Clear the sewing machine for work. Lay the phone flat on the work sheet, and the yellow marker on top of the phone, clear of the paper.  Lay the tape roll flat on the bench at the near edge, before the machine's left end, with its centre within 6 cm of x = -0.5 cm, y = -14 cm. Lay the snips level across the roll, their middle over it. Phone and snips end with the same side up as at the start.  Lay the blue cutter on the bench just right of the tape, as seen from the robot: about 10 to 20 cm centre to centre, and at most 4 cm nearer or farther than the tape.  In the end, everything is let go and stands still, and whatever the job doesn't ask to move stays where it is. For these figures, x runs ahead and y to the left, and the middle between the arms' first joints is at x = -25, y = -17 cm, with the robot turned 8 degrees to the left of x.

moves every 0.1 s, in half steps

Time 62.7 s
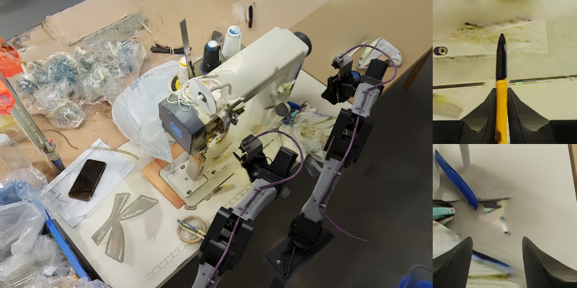C558 R597783489445550566577502563044 L521795418448541575579489560009

L475508442489520501492
L467514445488520503492
L457514445489522501492
L443508434489522501492
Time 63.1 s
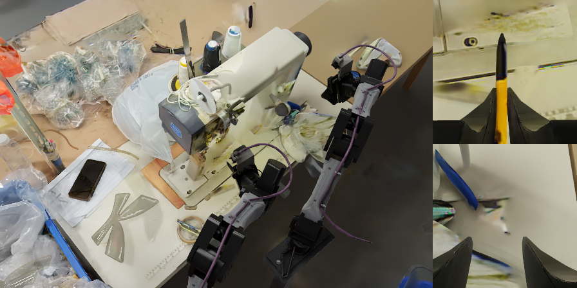C558 R597783489445550566577502563044 L514796409454542578584491554009

L459500452492520501492
L459502455493520502492
L453510453493524502492
L438516443489524504492
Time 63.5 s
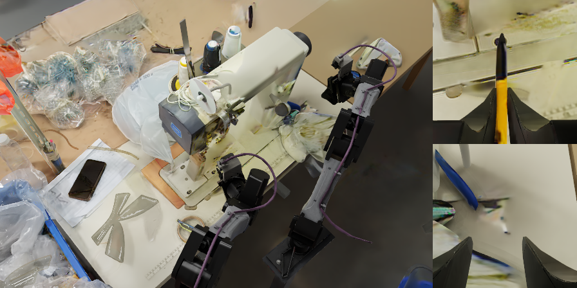C558 R597783489445550566577502563044 L504794402459542581587492548009

L455512457490522503492
L459508465493524502492
L453512465493526502492
L434516460492526504492
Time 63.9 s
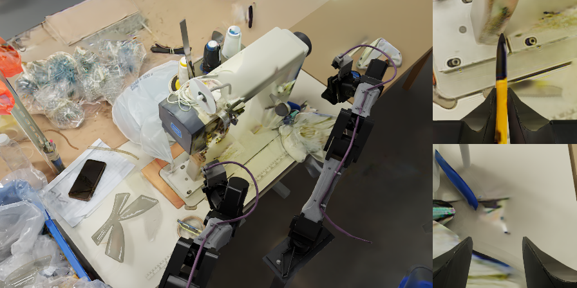C558 R597783489445550566577502563044 L493794396464542584590493542009

L455512469493524502492
L459512478493526502492
L455512482493530502492
L435512482493530502492
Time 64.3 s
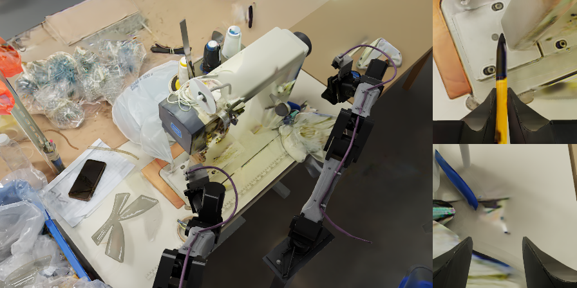C558 R597783489445550566577502563044 L481793393469542585593494537009

L458512485494526501492
L466510491494530501492
L461510497494532501492
L443508498496532499492
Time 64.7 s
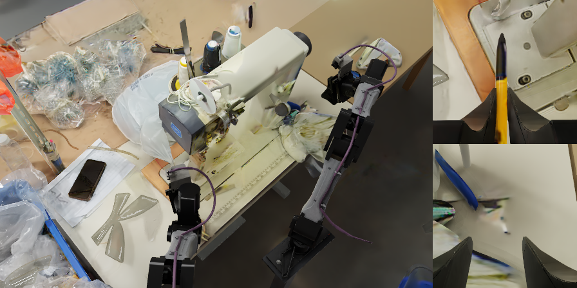C558 R597783489445550566577502563044 L468793393474543586595496531009

L466508498497528500492
L473508504498532499492
L467506509498532499492
L448506514497530498492
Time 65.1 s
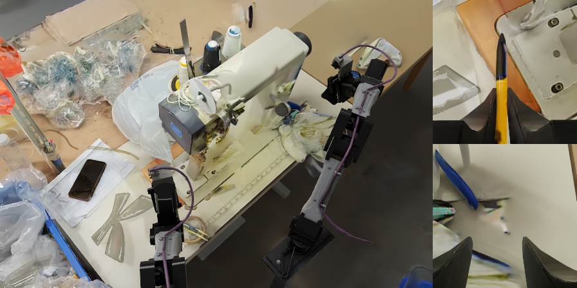C558 R597783489445550566577502563044 L457792393479543588597497525009

L469504516498528499492
L473504524498532499492
L466508529497532498492
L448508533497530498492
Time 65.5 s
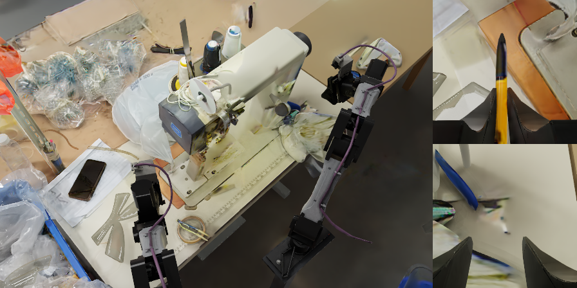C558 R597783488445550566577502563044 L445791396485543589598498518009

L469508526500528497492
L470508528500530497492
L465510531500530497492
L447510534500530497492
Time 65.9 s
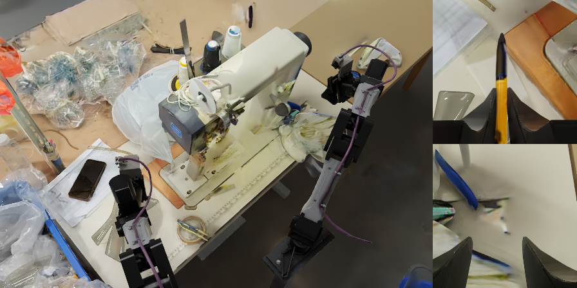C558 R597783488445550566577502563044 L435791400491544590599498511009

L466510527500526497492
L469510529501528496492
L464510533501530496492
L447514537501530496492
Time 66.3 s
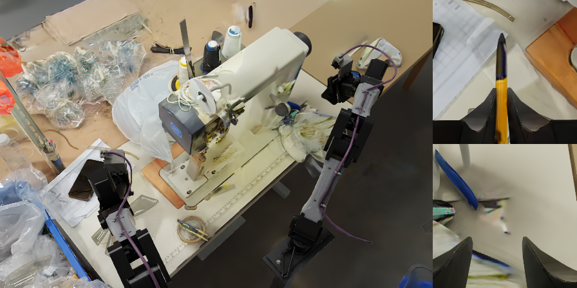C558 R597783488445550566577502563044 L424791404498545589600498504009

L463514527501526496492
L466516529502526497492
L464516533502528497492
L446520536502528497492
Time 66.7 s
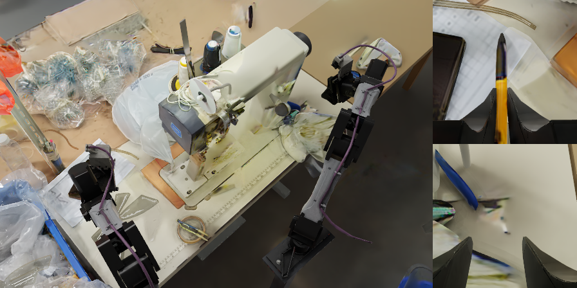C558 R597783488445550566577502563044 L413792409504545589600498497009

L462522526502524497492
L462524526504524498492
L461526530504526495492
L447530534504528495492
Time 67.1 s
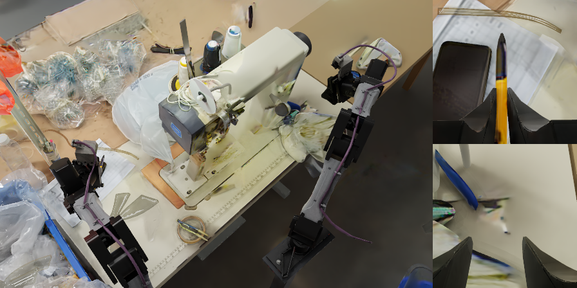C558 R597783488445550566577502563044 L403794413509546588600499490009

L463532521504524495492
L463534521505524497492
L462536526505526497492
L453538529507526498492
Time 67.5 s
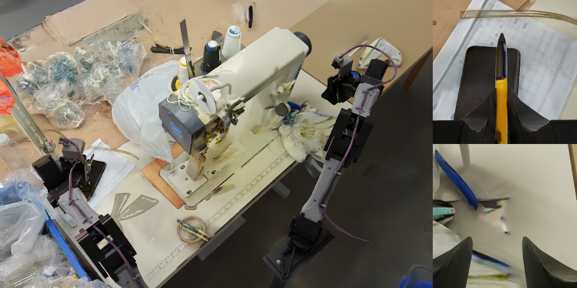C558 R597783488445550566577502563044 L394796416514546587599499484009

L464540520507522495492
L487536510507518495492
L508530509507516495492
L519532508505514494492
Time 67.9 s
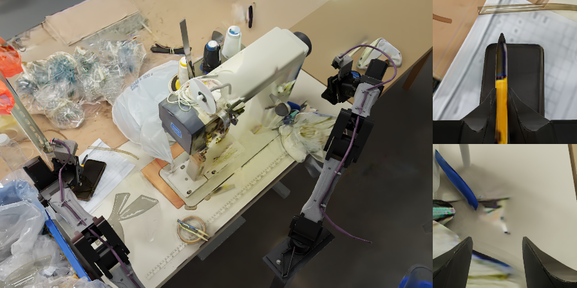C558 R597783488445550566577502563044 L386800418518546587598500480009

L521544506503512493492
L522554505503512493492
L524564502502512488492
L528572497498512486492
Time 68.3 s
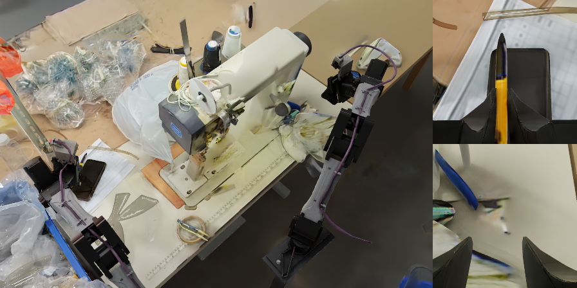C558 R597783488445550566577502563044 L386801419517543588598504479009

L529570495497510485492
L529566495496510486492
L527564496497510488492
L525564497497510488492
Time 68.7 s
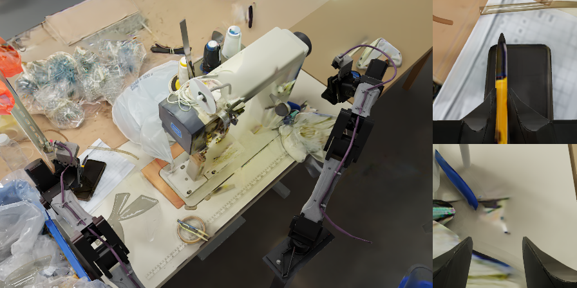C558 R597783488445550566577502563044 L386804419518543588598503479009

L527568496497510488492
L528564494497510485492
L528556494497510485492
L527550496497510488492
